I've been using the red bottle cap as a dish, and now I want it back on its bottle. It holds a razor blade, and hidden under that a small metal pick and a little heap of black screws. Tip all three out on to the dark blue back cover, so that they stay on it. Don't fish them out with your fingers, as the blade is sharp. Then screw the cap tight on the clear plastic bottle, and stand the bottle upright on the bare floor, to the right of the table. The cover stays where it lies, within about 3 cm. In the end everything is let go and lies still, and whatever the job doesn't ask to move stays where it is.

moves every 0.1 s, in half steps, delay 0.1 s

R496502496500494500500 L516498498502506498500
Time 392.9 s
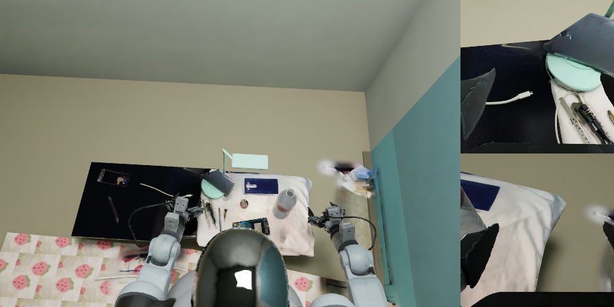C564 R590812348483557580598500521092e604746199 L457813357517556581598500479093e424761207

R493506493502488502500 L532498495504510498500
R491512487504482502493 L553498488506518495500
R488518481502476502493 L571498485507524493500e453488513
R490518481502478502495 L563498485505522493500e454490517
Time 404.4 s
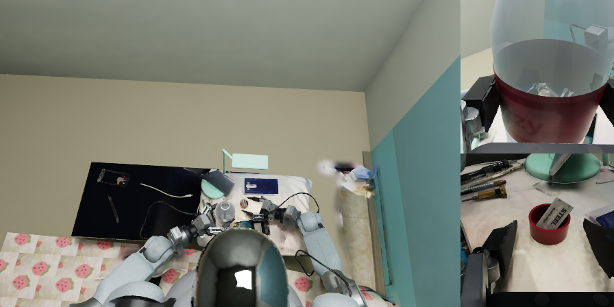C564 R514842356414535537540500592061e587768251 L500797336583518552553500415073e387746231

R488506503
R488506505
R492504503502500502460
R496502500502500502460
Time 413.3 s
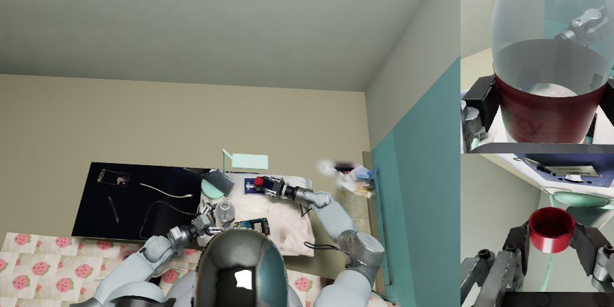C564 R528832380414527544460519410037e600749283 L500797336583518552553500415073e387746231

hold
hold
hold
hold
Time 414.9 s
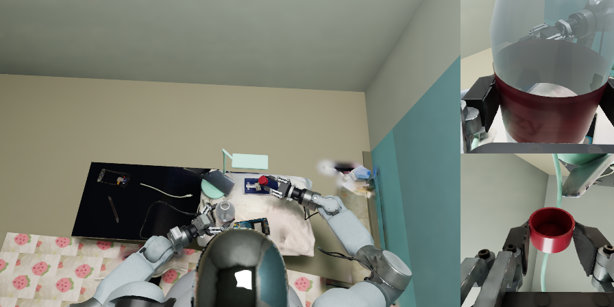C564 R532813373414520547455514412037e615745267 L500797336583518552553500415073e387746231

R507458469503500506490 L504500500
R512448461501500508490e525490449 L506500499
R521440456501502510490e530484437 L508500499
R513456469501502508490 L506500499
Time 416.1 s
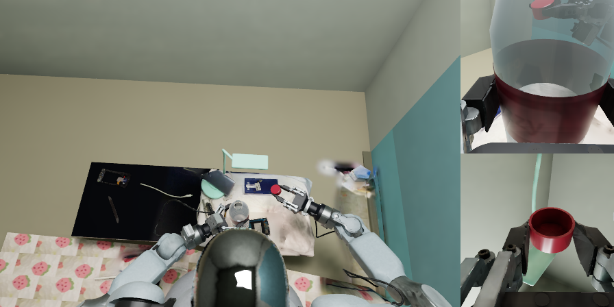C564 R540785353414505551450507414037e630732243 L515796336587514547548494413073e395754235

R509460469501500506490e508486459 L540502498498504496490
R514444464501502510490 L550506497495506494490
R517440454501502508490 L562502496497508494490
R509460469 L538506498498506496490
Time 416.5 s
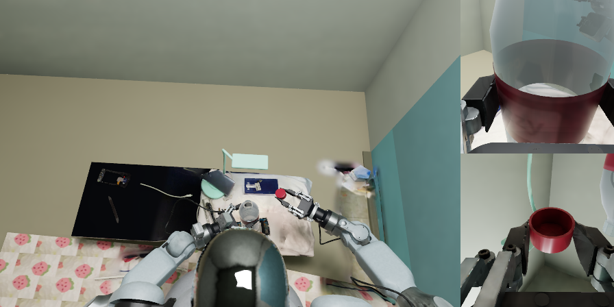C564 R543776346415500552448505415037e633727236 L525796335589511543545491411073e400759237

R507460467501500506490e506478465 L540504496498506496490
R512448461501500510490e508470457 L550504497496506496490
R517440454501502510490 L564502493495508494490
R511460469 L540504498498504496490
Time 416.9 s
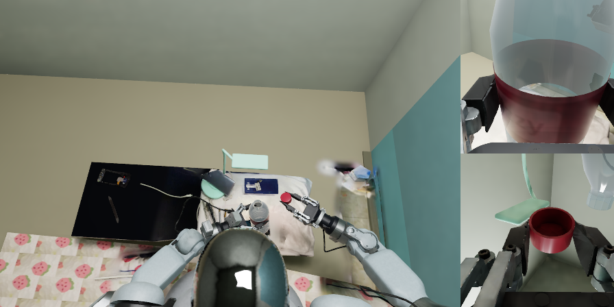C564 R546766339415495553447502415037e635719229 L535795334592509539540487409073e406763241

R499468474500500504490e503478476 L544506497498504496490e537520510
R498464478501502506490e499488470 L556506496497506494490
R496462478501502506490 L562502496497508492490
R497476486 L534506498498506496490
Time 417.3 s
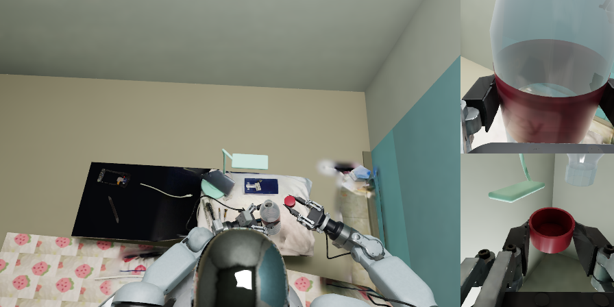C564 R547759334416492554446500416036e637714225 L545795334593505536536484408073e414767243

R484492500e484532478 L526506499
R475500511e471564469 L528504499498502498490
R475496515502500504490 L532502497498504496490
R479496512 L524504498
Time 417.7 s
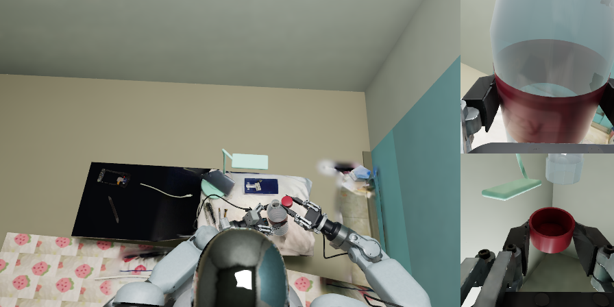C564 R544758334416491554446500416036e634718221 L552795334594504533533482407073e419769246

R485500512 L520504498498502498490
R490502505e471544477 L514504497
R490502505e467550471 L506504499
R493498509 L504504500
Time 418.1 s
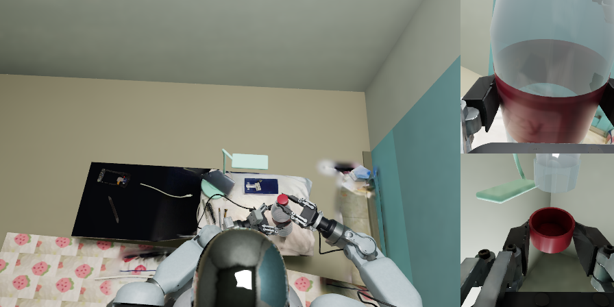C564 R541758336416491553447500415036e630725219 L555795333595503532532481407073e421770247

R489498509 L506502499
R487500509e477534492 L506502497
R490502505e474534487 L504502498e495498513
R498496504 Le493498513
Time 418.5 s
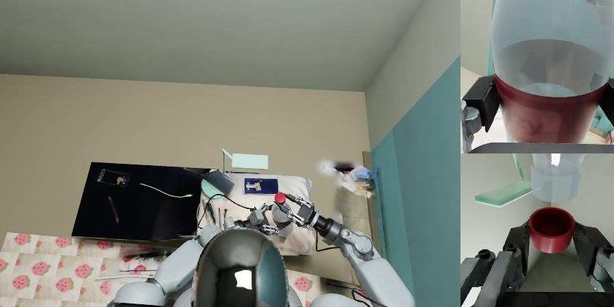C564 R539759337416491553446500416036e626731217 L556795333595503532532481407073e422770247

hold
hold
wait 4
R500506500
R502512498
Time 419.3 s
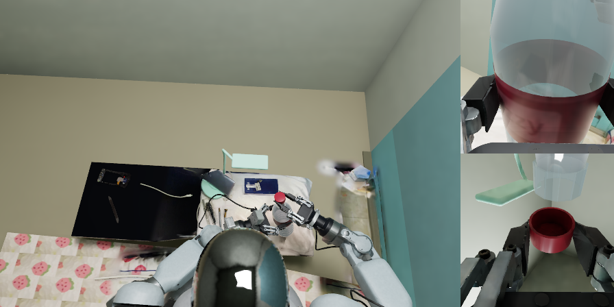C564 R539759338416490554446500416036e625733216 L556795333595503532532481407073e421770248

R502514498
R502514498e477526488
R502512500e474528485
R506510501
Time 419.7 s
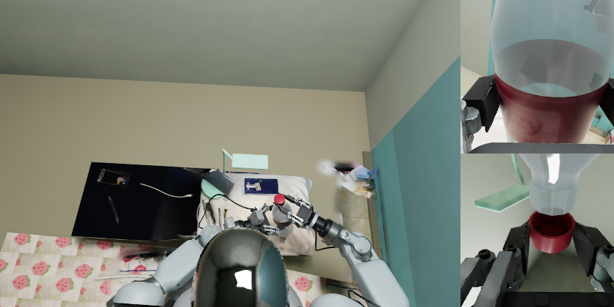C564 R539761337416491553447500415036e623736215 L556796333595503532532481407073e421770248

R506512499
R504510500
R502512500e479520490
R502514498e475524489
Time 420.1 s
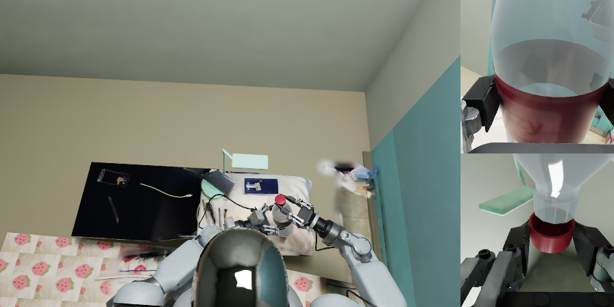C564 R539763337416491553446500416036e620738214 L556796333595503532532481407073e421770248

R506512501
R506514501
R504514500
R502514500e481518494
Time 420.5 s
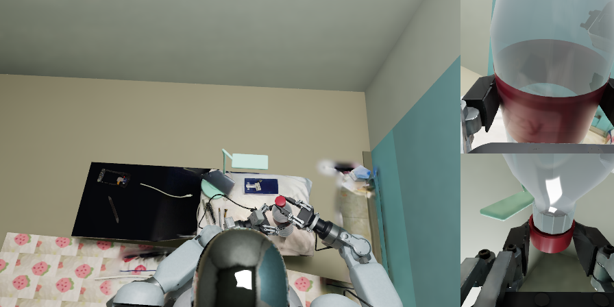C564 R540766336416490553446500416036e617741213 L556796333595503532532481407073e421770248

R504514500e477520492
R504512500
R504512500
R504512500
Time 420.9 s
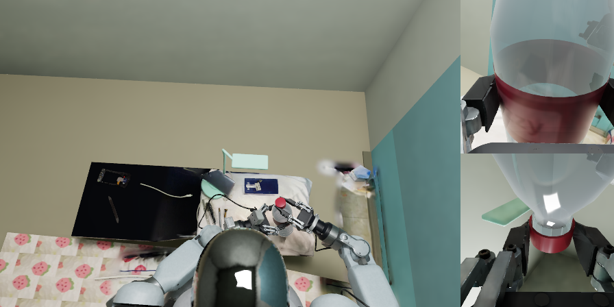C564 R541769336416490553446500416036e614744212 L556796333595503532532481407073e421770248

R504514500e481516496
R504514500e477520494
R506516499
R506518499
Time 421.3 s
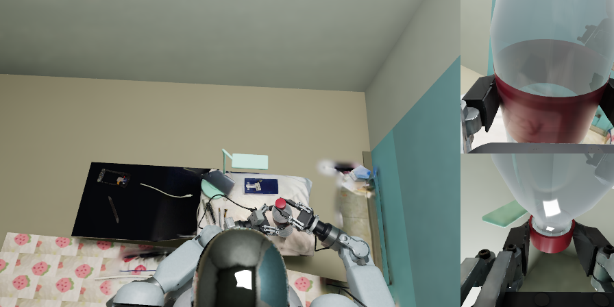C564 R541770336416489553446500416036e611747211 L556796333595503532532481407073e421770248

R504516500 L500496502
R500500500500500500490 L500494502
L500494502
L500494502
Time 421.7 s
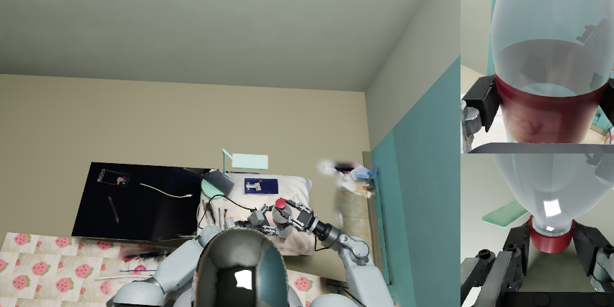C564 R541770336416489553447501415036e611747211 L556797333595504532532481407073e421770248

L500496502
R500504500500500500520 L500496502
R500504500500500500520 L500496502
R500504500500500500518
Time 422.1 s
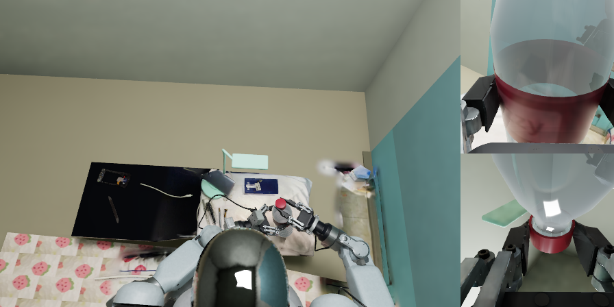C564 R541770336416489553446501416042e611747211 L556796333595503532532481407073e421770248

R500498500500500500508 L500504500
L500504498
L500504500
L500504500
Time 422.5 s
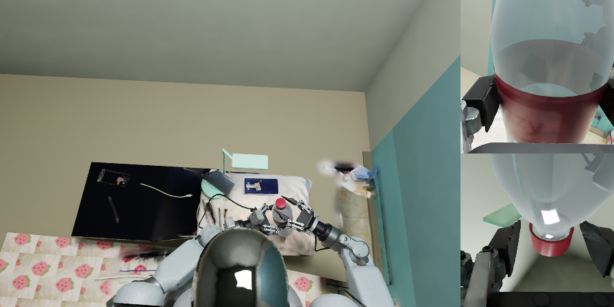C564 R541771336416489553446500416055e611747211 L556795333595502532532481407073e420770249

L500504500
R500500500495500492500 L494508503503502508490
R500502500491500487500 L487510507508502515490
R500498498488498477500 L477508514517500524490
R500500496483498470500 L473506515519500530490
R500494496483498468500 L471500515521502530490
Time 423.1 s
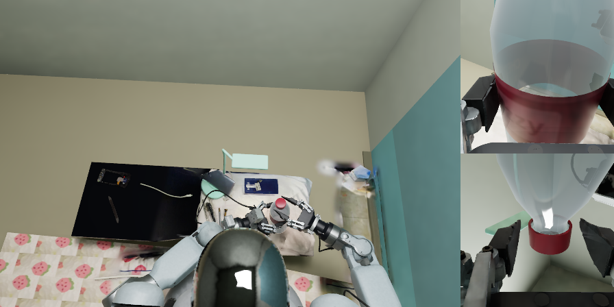C564 R542773336416504554446499416055e616741210 L553798336594513532533492406073e417768251

R497494494483498468500 L471496515521502530490
R497494494483498468500 L471496515521500532490
R496494496483498468500 L471494515521500532490
R496494496483498470500 L473490515521502530490
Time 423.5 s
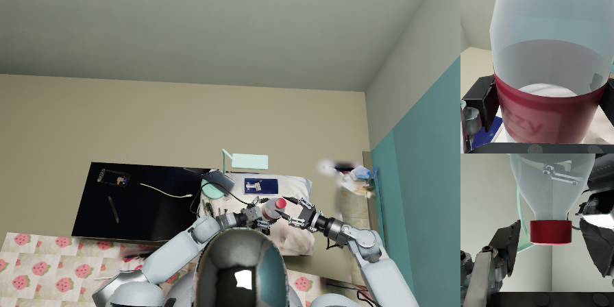C564 R542773336420532551446500416055e625729212 L546798340589529535533514406073e410765255

R498492496483498470500 L473488515521502530490
R498492498483498468500e541448550 L473486515521502532490
R496490498485496469500e538452556 L475484513519500530490
R494492497490496481500 L487486507514500517490
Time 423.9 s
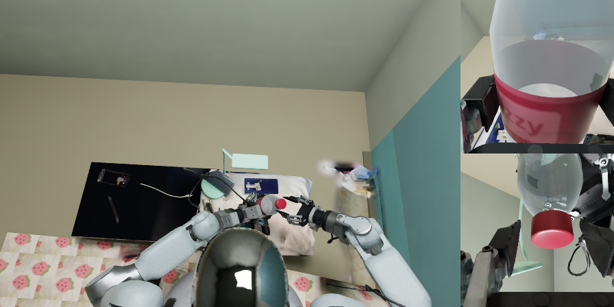C564 R543774335430556545446500416055e633720219 L540797344581544540527534410073e405762260

R496494498493498487500 L490488503511502513490
R500500498490500485500 L486496505510502517490
R498496500490498485500e518468542 L487490507510500517490
R496496500493498487500e518466542 L490490503509500513490
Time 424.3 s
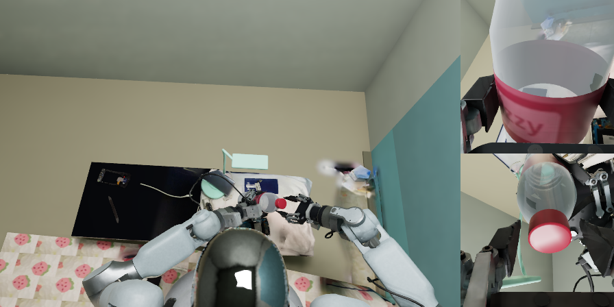C564 R543773335437567540446500416055e636716226 L537795346575549544522544413073e404760263

R500498500497498490500 L494496499505502508490
R498498498497498494500 L492496501505502510490
R500500498495500492500 L488496505507500513490
R498498500495500492500e509478525 L492492503507500511490e502502502
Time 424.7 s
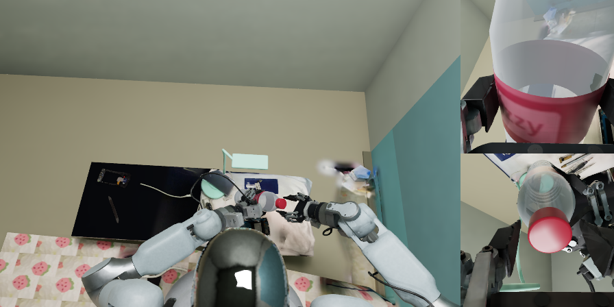C564 R543773334442572537447500415055e638712232 L535794347571553546518549415073e403759265

R494496501e508476517 L496498498505500506490e503504494
hold
hold
hold
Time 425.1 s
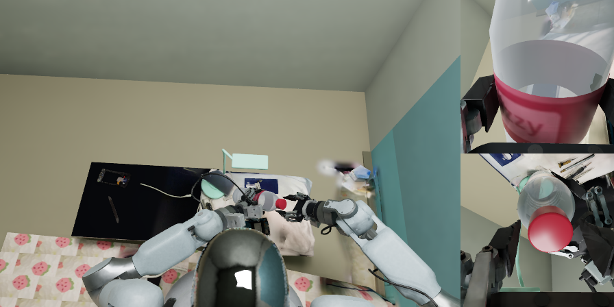C564 R543773334443574535447500415055e639710234 L535793347569554547516552416073e403759266

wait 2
R502500502
R502500502500500502460e504482504
R502502500500500500460e504484504
R504504500500500498460
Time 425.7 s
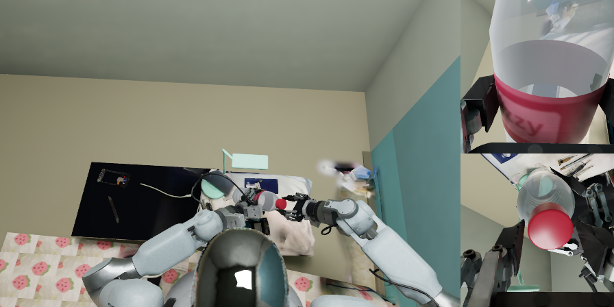C564 R543773335443574536447500415042e639708235 L535793347569554548516552416073e403759265

R502502500500500500464
R502502500500500500464
R502502500500500500464
hold
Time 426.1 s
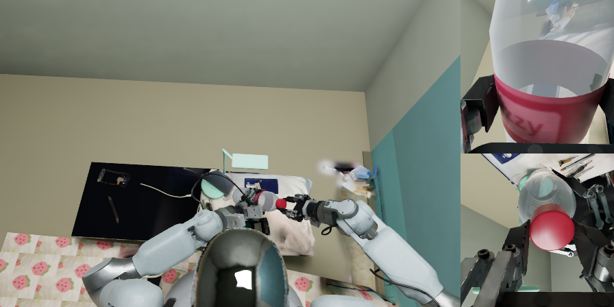C564 R543773335443574536447500415037e640708235 L535793347569554548516552416073e403759265

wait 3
R502502500483520510490
R500504502470540517490
R496506504466546520490e496512504
R494506503466546522490e508478515
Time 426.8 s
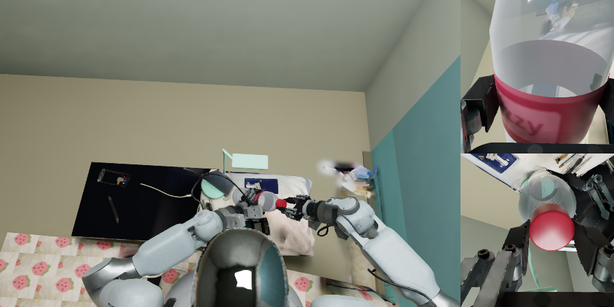C564 R543773335443574536433483427037e639711234 L534793347569554548516553417073e403759265

R498508500464544522490 L504498498
R496508502464544522490 L504496498
R496508502466544522490e501500508 L506496497
R498504500466544520490e505484510 L506494497
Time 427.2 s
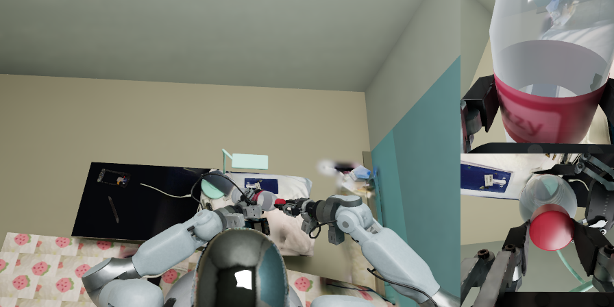C564 R542774336443574536419456461037e639710236 L534794348568555548517553417073e403759265

R500504498464544520490 L508492495
R502500498464544520490 L508492495
R502500498466544522490 L508492495
R500504500466544522490e502488504 L508492495
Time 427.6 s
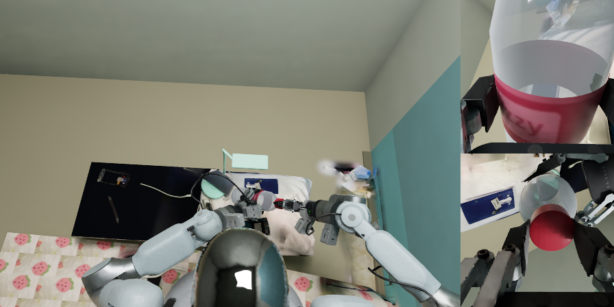C564 R542774335443574535421438501037e640708237 L534794347569555548516553417073e403759265

R498508502464546522490e501500506 L506494495
R496508502464546522490 L506494497
R500500500500500500490 L506494497
R500500500500500500490 L506494497
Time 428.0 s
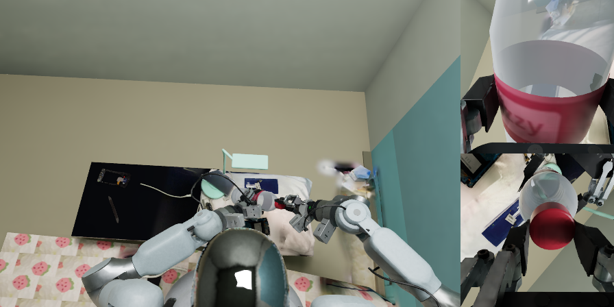C564 R542774336443574536435433534037e640707237 L534794347569555548516553417073e403759265

R500502498490510505490 L506496495
R498502500494506503490 L504496498
R498502500491512507490 L504496500
R498502500483524512490 L504496500
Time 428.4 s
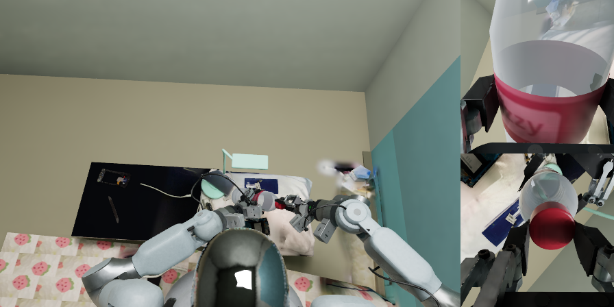C564 R542774336443574535437433538037e640707237 L534794347569555548516552416073e403759265

R498502500479528514490 L504496498
R498500498479526512490 L504496500
R498500498487514507490
R496502498
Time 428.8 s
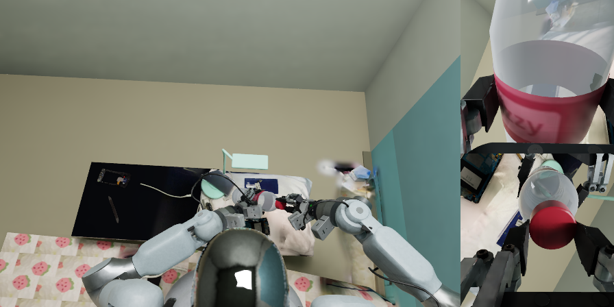C564 R543774336443574535450435557038e640707237 L534794347569554548516552416073e403759265

R494502501
R496500500
R500500500
hold
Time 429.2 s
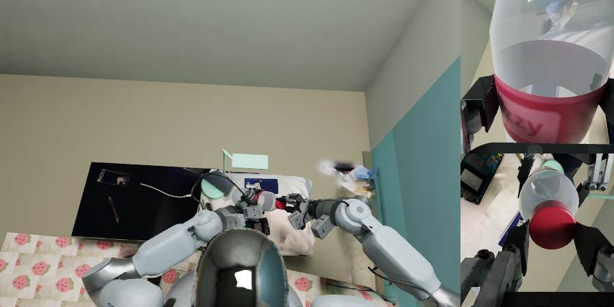C564 R543774336443574535451435558037e640708237 L534794347569554548516552416073e403759265

hold
hold
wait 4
R498502500494508503490
R498502500488514505490
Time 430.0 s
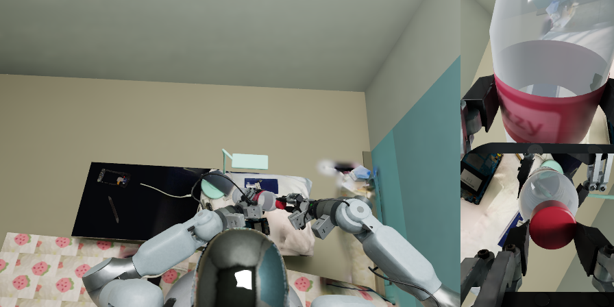C564 R543774336443574535452435559037e640707237 L534793347569554548516552416073e403759266

R500500500500500500490
R500500500500500500490
hold
R500500498
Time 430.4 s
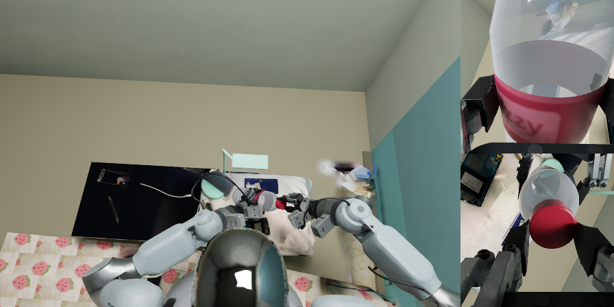C564 R543774337444575535454436562037e640708237 L535793347569554548516553416073e403759266

hold
hold
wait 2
L498502500500500500520
L498502500500500500520
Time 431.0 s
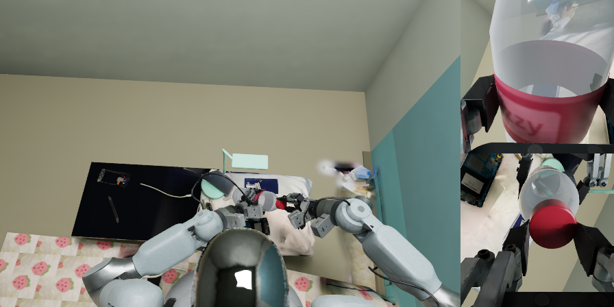C564 R543774336444575535455436563037e640707237 L535793347569554548516552416074e403759266

L498502500500500500518
L492510503498498502508
L492512503
L492510503
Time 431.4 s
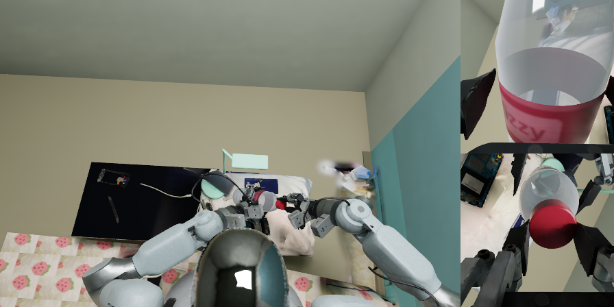C564 R543774336444575535455437563037e640707237 L536792346570553547516553417092e403759265

L492510503
L492510503
L483504496
L475496491
R504500500 L458480480
R510500499498500498490 L447468471
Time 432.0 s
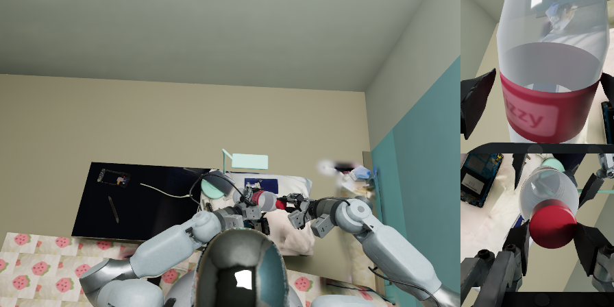C564 R543774336444575535455437563037e640707237 L533791345570553547517552416092e401757264

R514500501 L455474475
R528498501498504496490 L453474477
R544498499497504494490 L441476478e453466459
R554500498495504490490 L433472477e449456453
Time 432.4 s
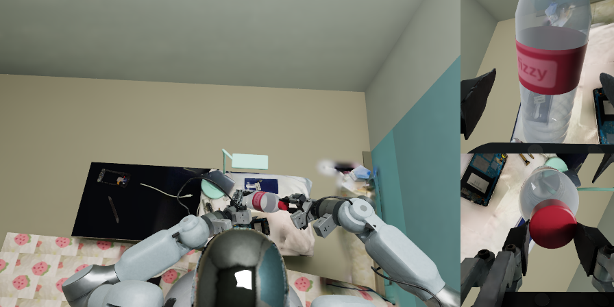C564 R546774335445576534455439565037e641704237 L523785340570554547517552416092e392752259

R536500500497504494490 L458482484
R544500499495504492490 L461488490
R564502493491506491490 L453488491
R580500496491508487490 L441488490
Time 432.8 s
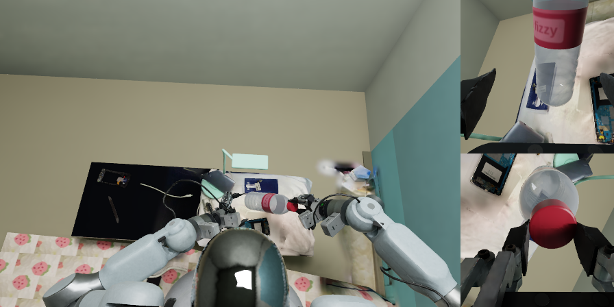C564 R555774334449580532454444568037e642694236 L514781336570554547517552416092e384745252

R556500498495504490490 L461492494
R552500499495504492490 L476498497
R566500495491506491490 L479498496
R584502493491508487490 L476498497
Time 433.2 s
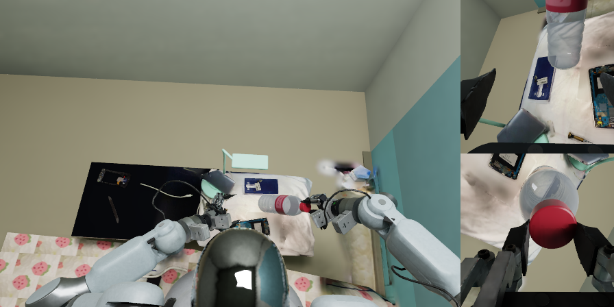C564 R567774333455585529453450573037e642681236 L507779335570554547517552416092e378737249

R556500496495506490490e492448501 L484500500
R556500496493504491490 L490502501
R564500493491506491490 L494502501
R582500497493508487490e490450501 L496504500
